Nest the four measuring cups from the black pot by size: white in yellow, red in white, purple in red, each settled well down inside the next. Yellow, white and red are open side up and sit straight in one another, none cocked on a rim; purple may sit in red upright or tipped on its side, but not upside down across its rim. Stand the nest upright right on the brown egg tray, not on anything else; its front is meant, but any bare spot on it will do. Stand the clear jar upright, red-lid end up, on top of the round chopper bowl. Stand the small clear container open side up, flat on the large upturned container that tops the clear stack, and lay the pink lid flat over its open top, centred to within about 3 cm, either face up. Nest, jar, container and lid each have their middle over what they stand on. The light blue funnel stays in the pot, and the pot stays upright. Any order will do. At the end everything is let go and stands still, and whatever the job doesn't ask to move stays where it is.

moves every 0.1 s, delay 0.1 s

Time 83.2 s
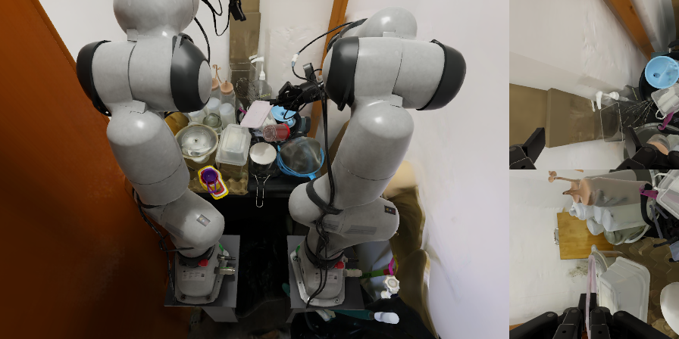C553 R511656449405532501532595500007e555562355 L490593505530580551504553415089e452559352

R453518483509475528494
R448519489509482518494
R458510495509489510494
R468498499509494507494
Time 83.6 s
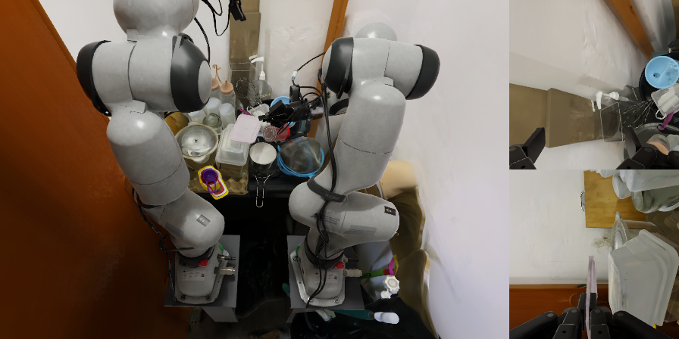C553 R498666439402507480506600504007e560572375 L490593505530580551504553415089e452559352

R483489506509497505494
R492486511509500504494
R497485513509501504494
R497485513509501505494
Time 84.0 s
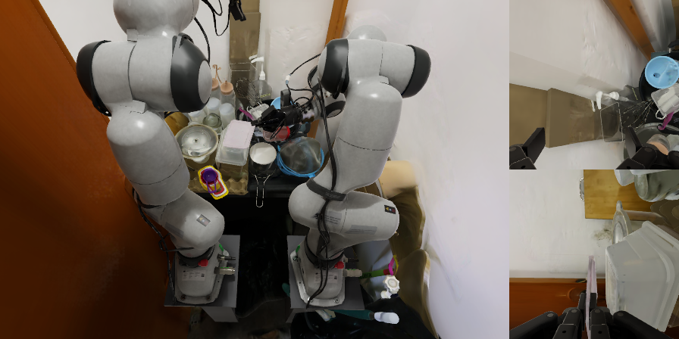C553 R493668437403506475505600504007e558574377 L490593505530580551504553415089e452559352

R497484512509501505494
R497484512509501505494
R497484512508501505494
R497484512508501505494
R497484512508501505494
R497484512508501505494
R497484512508501505494
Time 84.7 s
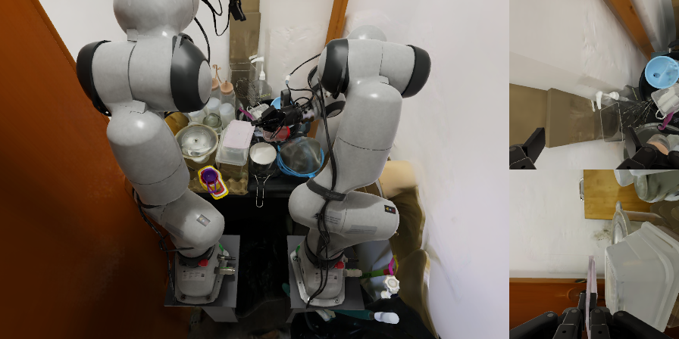C553 R493668437403506476505600505007e558574377 L490593505530580551504553415089e452559352

R498486510507500504494
R498489506505499503494
R498493502503499502494
R498496500
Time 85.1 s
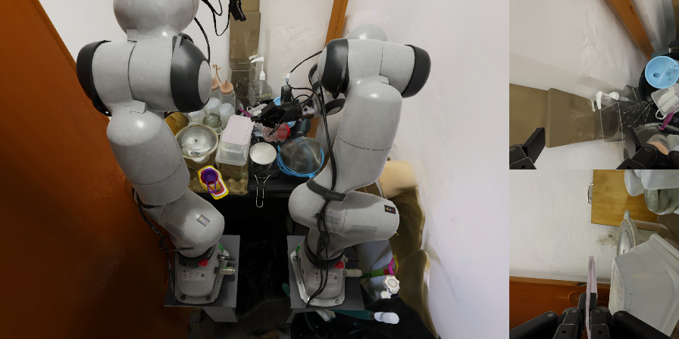C553 R493665440403505477502599511007e558574377 L490593505530580551504553415089e452559352

R499497499
R499497500
R499501501
R499505503500500501494
R499505503
R499508503
R499511504
R499514504
R499517504
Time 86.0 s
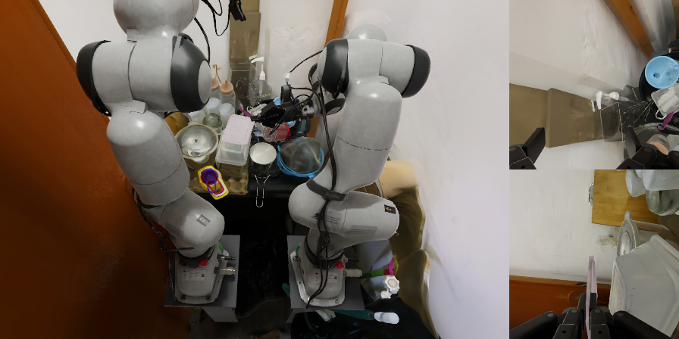C553 R493665440403505477502599512007e558574378 L490593505530580551504553415089e452559352

R499518504
R499517505
R499513505
R499510505
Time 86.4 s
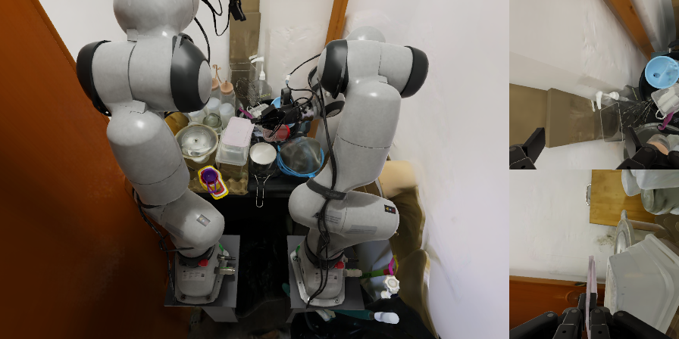C553 R493668440403504477501599511007e559575379 L490593505530580551504553415089e452559352

R499508504
R499507504
R499507504
R499507504
R499507503
R499507503
R499507503
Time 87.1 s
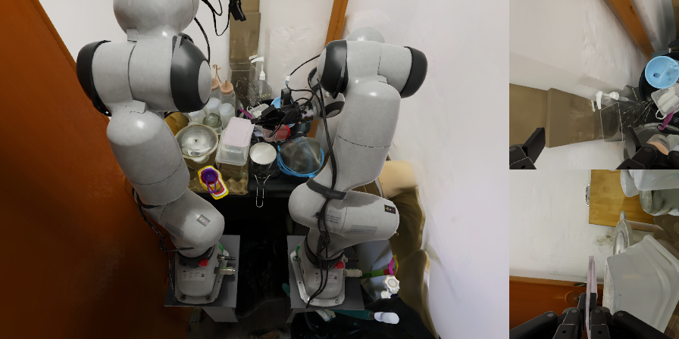C553 R493669441403504477501599512007e559576380 L490593505530580551504553415089e452559352

R499506503
R499505503
R499505502
R499505502
R499505502
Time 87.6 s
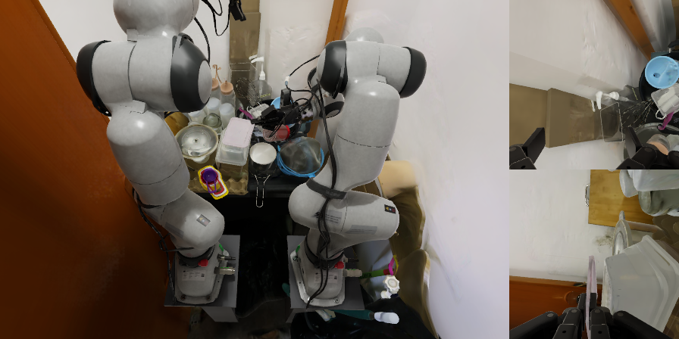C553 R493669441403504477501599512007e559577381 L490593505530580551504553415089e452559352

R500504502
R500503501
R500503501
R500503501
R500503501500500500540
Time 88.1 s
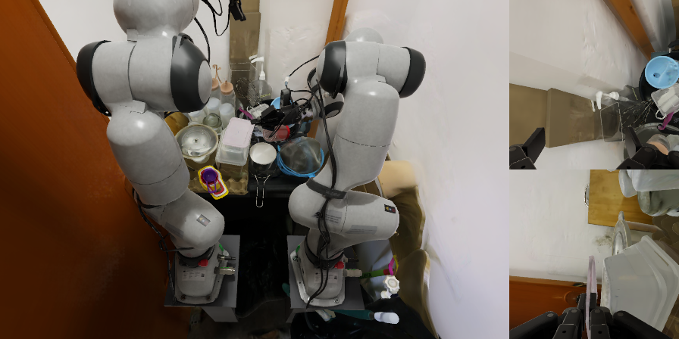C553 R493670441403504477501599512007e559577381 L490593505530580551504553415089e452559352

R500503501500500500540
R500503501500500500540
R500503501500500500540
R500503501500500500540
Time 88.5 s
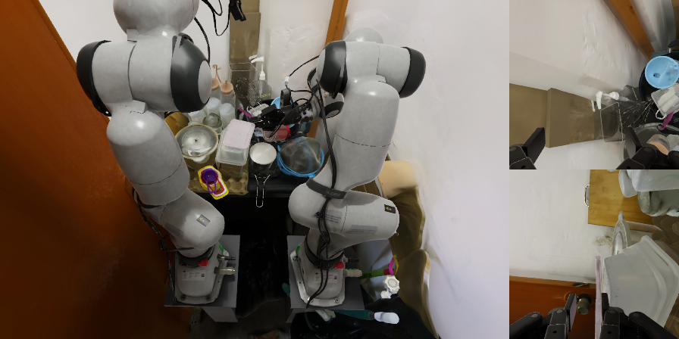C553 R493670441403504477501599512038e559577381 L490593505530580551504553415089e452559352

R499502501500500500540
R499502501500500500534
R499501501500500500522
R500501501500500500510
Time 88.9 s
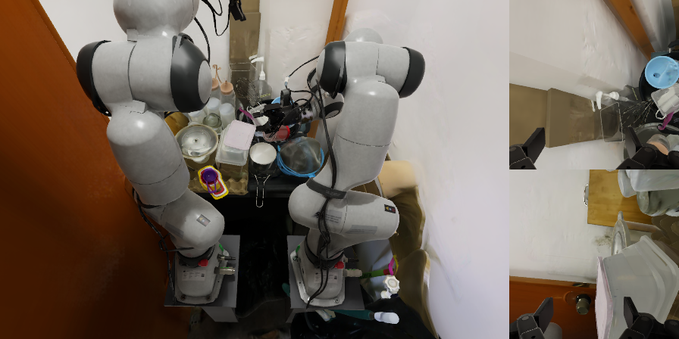C553 R492670441403504477501599512085e559577381 L490593505530580551504553415089e452559352

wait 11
R504500501
R508499502
R520497504
R531494506
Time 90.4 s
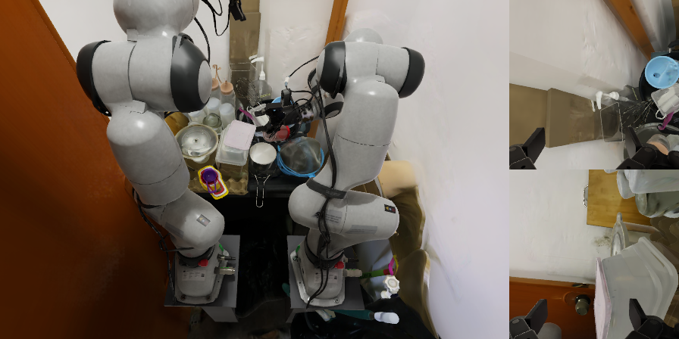C553 R493671442403504477502599512090e559577381 L490593505530580551504553415089e452559352

R536480506
R539467504
R533470505492501489500
R526477506484505478500
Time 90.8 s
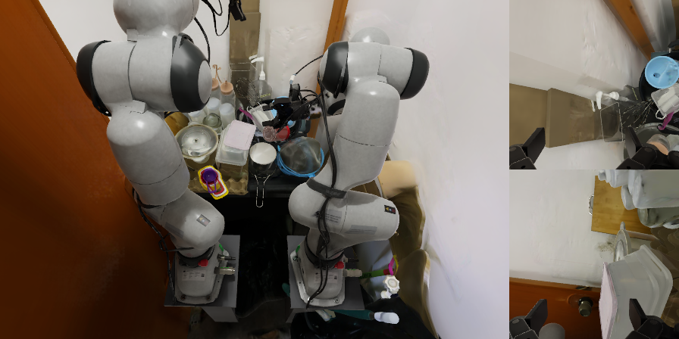C553 R502666447402503481501599513090e561577380 L490593505530580551504553415089e452559352

R516492505477508467500
R508505504474511460500
R502516501472513457500
R500522499471514456500
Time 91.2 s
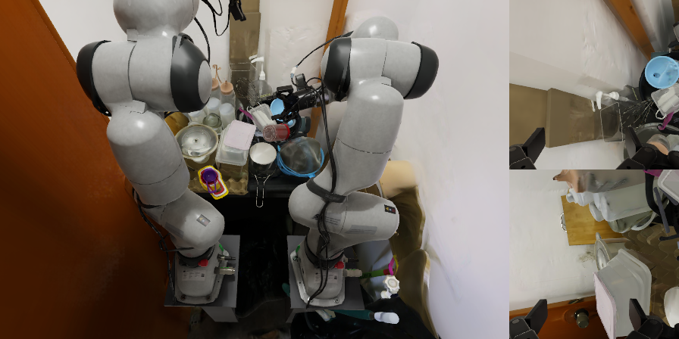C553 R507665453403522487523597494090e559572374 L490593505530580551504553415089e452559352

R502525498472515456500
R506526500473517456500
R510525501477519456500
R512524502480521455500
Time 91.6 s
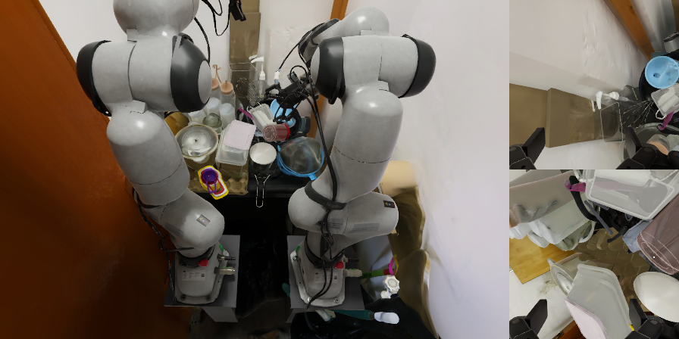C553 R506674458422562488560568459090e551566366 L490593505530580551504553415089e452559352

R514520502485523455500
R515517502490524455500
R517513501497524456500
R519511498503524457500
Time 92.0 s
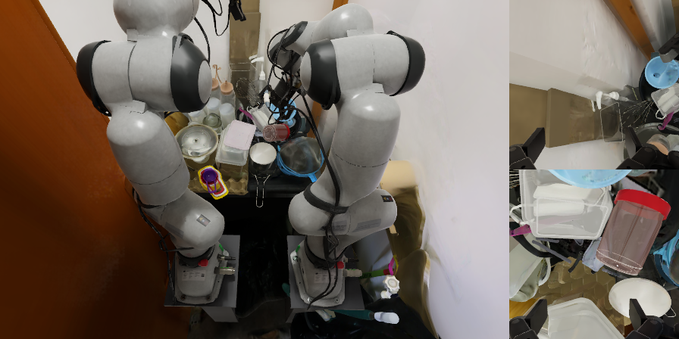C553 R508682461451586489571532437090e546565363 L490593505530580551504553415089e452559352

R519507495506521462500
R518504493507518467500
R516500492506513476500
R516498494505510483500
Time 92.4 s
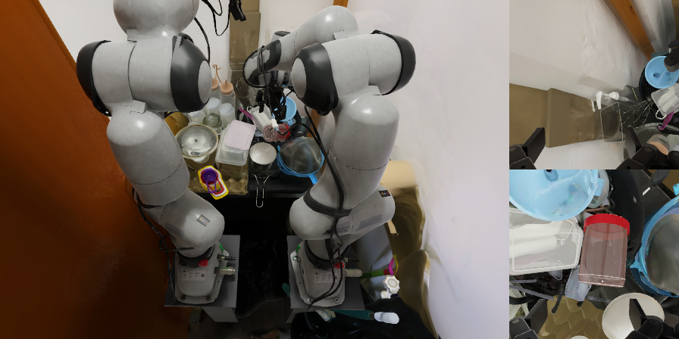C553 R510687462491600498562504422090e541564360 L490593505530580551504553415089e452559352

R516496495504506489500
R516494496503504493500
R514494496502502495500
R513493496502502496500
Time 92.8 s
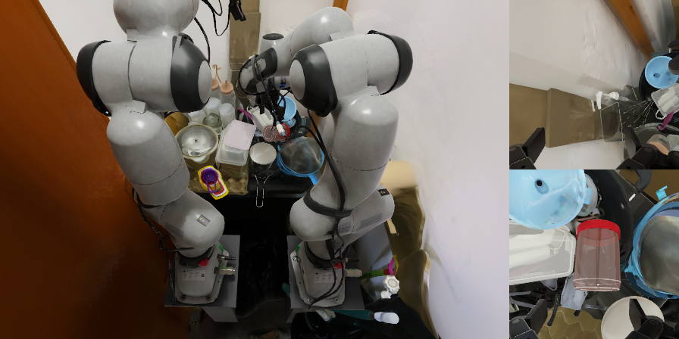C553 R511688462500600499558500419090e540564360 L490593505530580551504553415089e452559352

R511493496502502496500
R511493496502501496500
R510493496502501496500
R510493496502501496500
R510493496502501496500
R510493496502501496500
R510493496502501496500
R509494495502501497500
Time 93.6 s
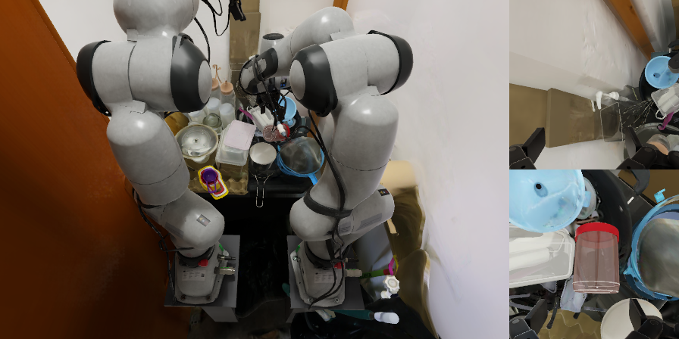C553 R512688462501600500558499418090e540564360 L490593505530580551504553415089e452559352

R507495495
R504497496
R503499498
R503500499
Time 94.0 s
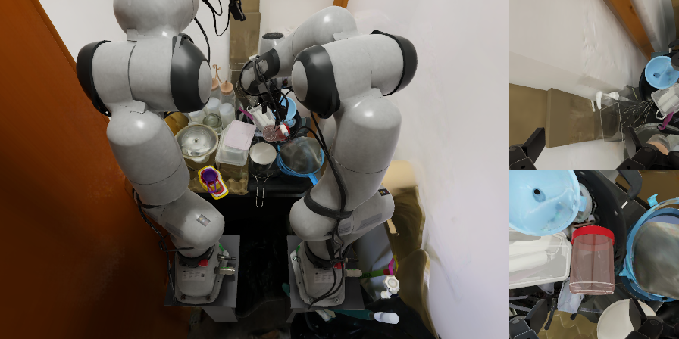C553 R514686461503600501557499418090e541563358 L490593505530580551504553415089e452559352

R502501499
R502501500
R502501500
R502500500
R502500500
R502500500
R502500500
R502500500
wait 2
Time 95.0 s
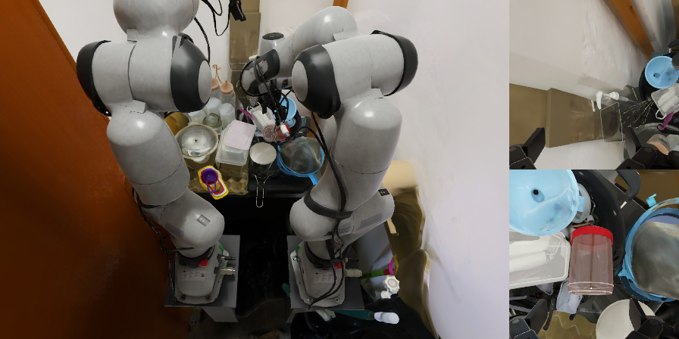C553 R514686460503600501557499418090e541563358 L490593505530580551504553415089e452559352

hold
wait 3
R501505501
R501509501
R500518501
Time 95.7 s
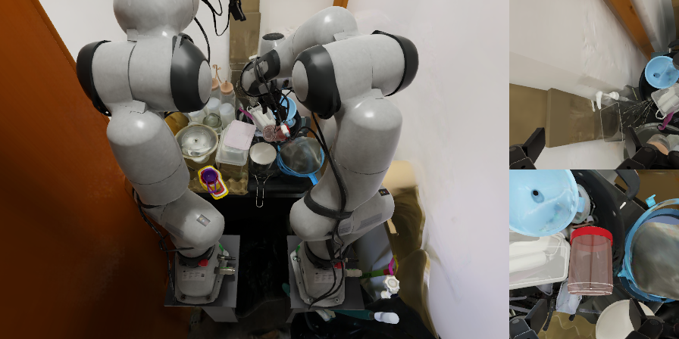C553 R514687460503600502557499418090e541562357 L490593505530580551504553415089e452559352

R500525501
R500532502
R499536504500500499500
R499536506
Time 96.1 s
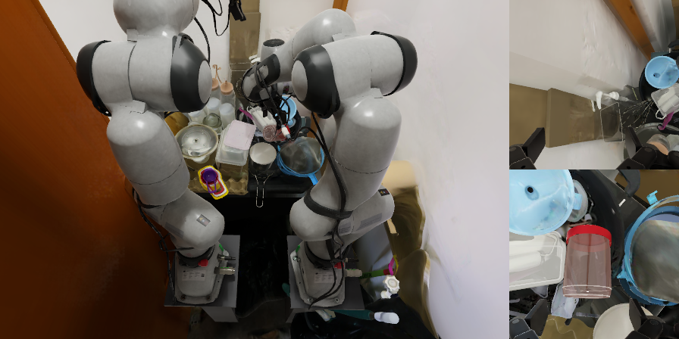C553 R515691459503600502557500418090e540563358 L490593505530580551504553415089e452559352

R499533506
R498529506
R499521506
R499518506
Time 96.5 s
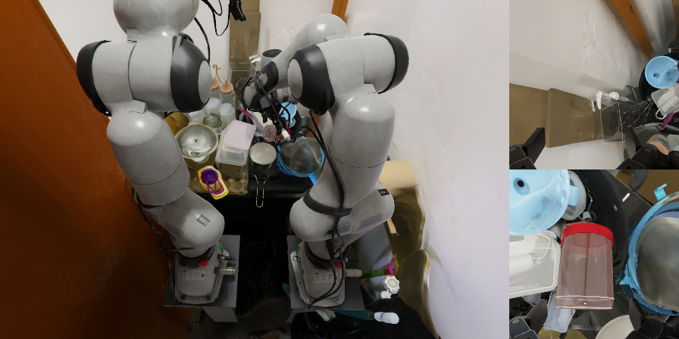C553 R515699459504600503557500418090e539565362 L490593505530580551504553415089e452559352

R499516506
R499516506
R499517505
R499518505
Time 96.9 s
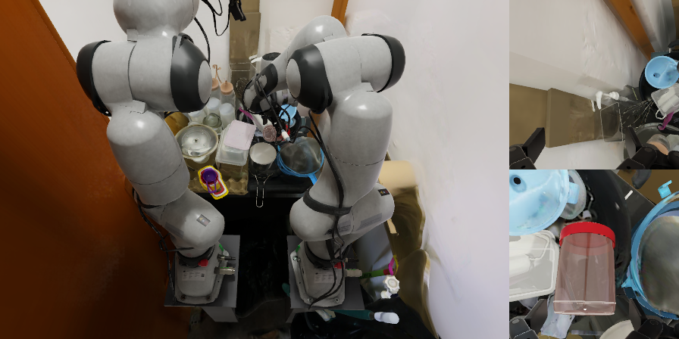C553 R515701460504600503557500418090e539566364 L490593505530580551504553415089e452559352

R500518505
R500515505
R500512505
R499510505
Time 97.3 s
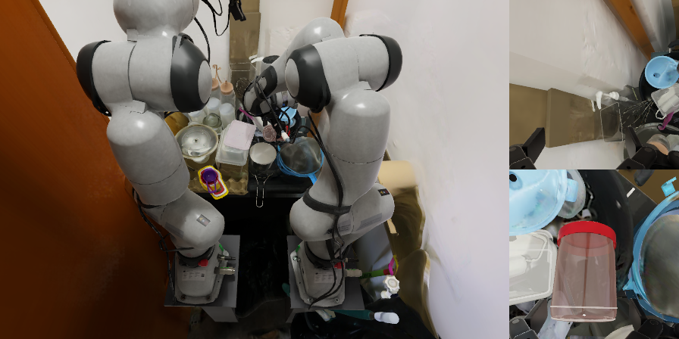C553 R515704460504600503557500418090e539567366 L490593505530580551504553415089e452559352

R499508505
R499507505
R499506505
R499505505
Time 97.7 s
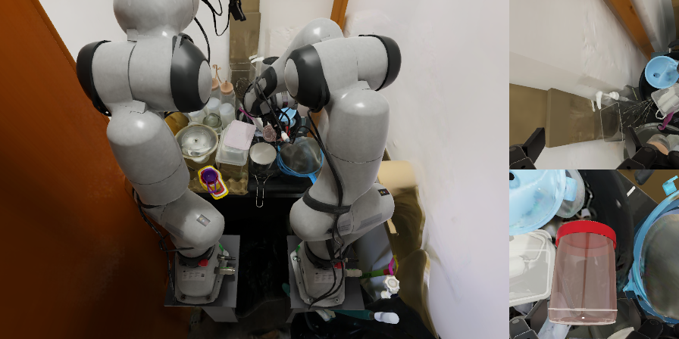C553 R515705460504600503557500418090e538567367 L490593505530580551504553415089e452559352

R499505505
R499505505
R499504505
R499502504
R499500502
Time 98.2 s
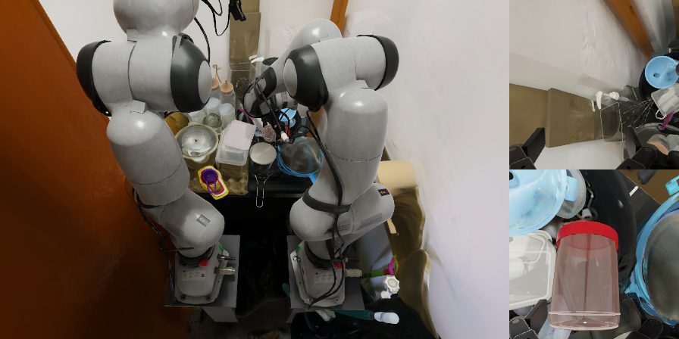C553 R515706460504600502557500418090e538568368 L490593505530580551504553415089e452559352

hold
hold
R500498498
R500498498
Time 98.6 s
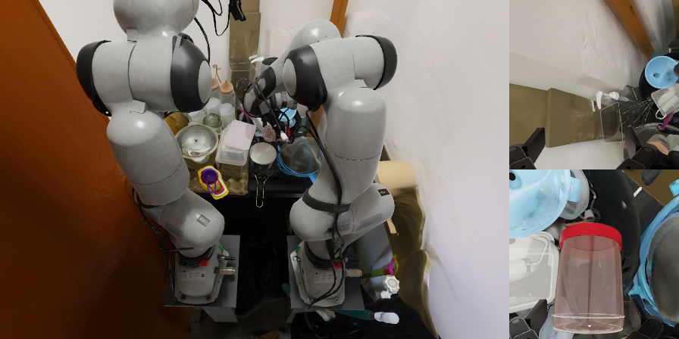C553 R515707461504600502557500418090e538568369 L490593505530580551504553415089e452559352

R500498498
R500498498
R500498498
R500498498
R500498498
R500498498
R500499498
R500499498
R500499498
R500499498499500500460
R500499498499500500460
R500498498499500500460
R500498499500500500460
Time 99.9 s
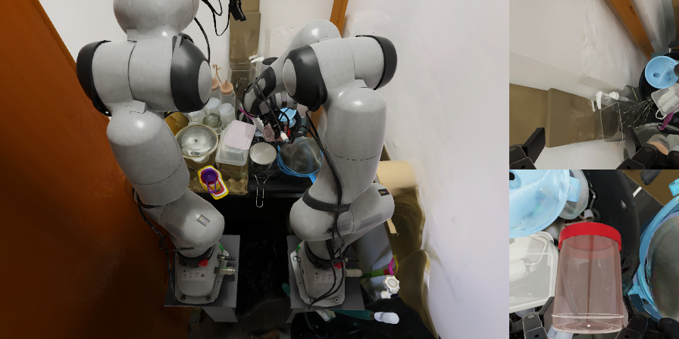C553 R515707461504600502557499418073e538568369 L490593505530580551504553415089e452559352

R500498499500500500460
R500498499500500500460
R500498499
R500498499
R500498499
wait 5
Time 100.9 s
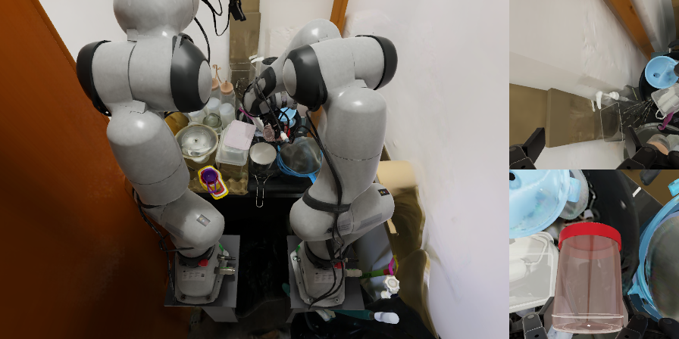C553 R515707461504600502557499418073e538568368 L490593505530580551504553415089e452559352

hold
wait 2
R499497497 L499504499496500499500
R499493496 L498509497493500498500
R497481491 L495523493483499493500
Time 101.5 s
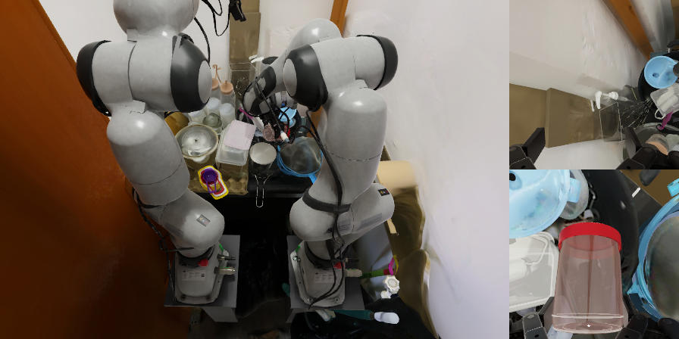C553 R515706461504600502557499418073e538568368 L490594504530581550504552414089e452560353

R496470487 L493534490475498489500
R496458483 L491546486466498484500
R495449482 L490554486461498481500
R496444484 L488554479463500479500
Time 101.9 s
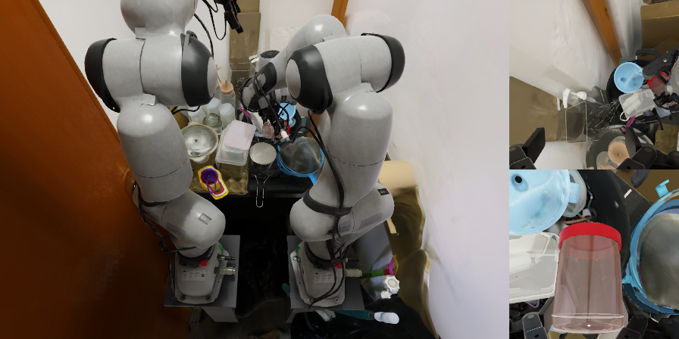C553 R514698459505600501557499418073e539565362 L486605497538589527510525404089e453562359

R497442487 L487552474467502477500
R497441491501496502490 L486544463475504475500
R496441495501491504490 L486535452482505473500
R491453500501477508490 L486525442489506472500
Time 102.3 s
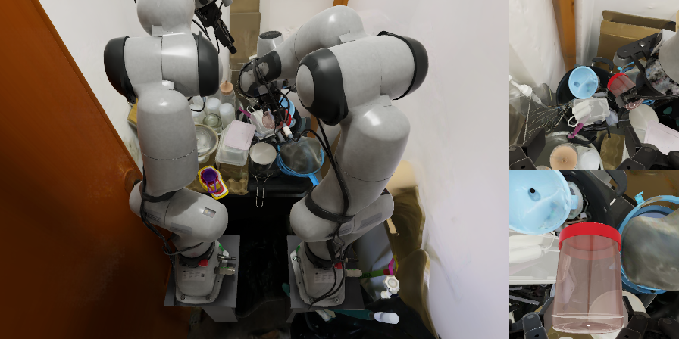C553 R514680455505600502558499418073e542560350 L480624488555584494511486402089e453567371

R486464503502464512490 L487520433493506471500
R482476505502456516490 L490515432495505471500
R482484506502452517490 L492510434497503472500
R483487507503451517490 L497504448499502477500
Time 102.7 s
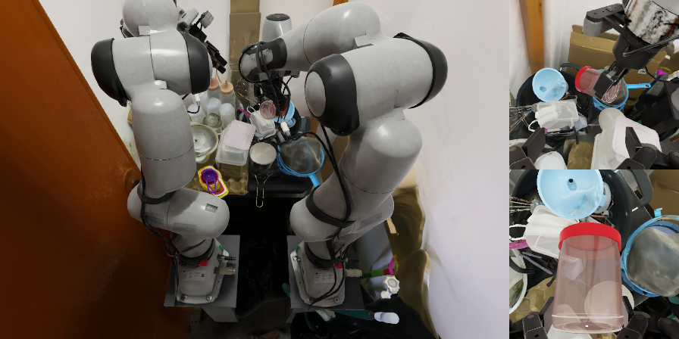C553 R511668454496600505581506442073e544558343 L472634472571568481500473404089e449566370

R483486507504450517490 L502500461501501482500
R482483508507451517490 L507494476502500487500
R481481508509451518490 L510491487503499490500
R481480508512452518490 L510490492503499492500
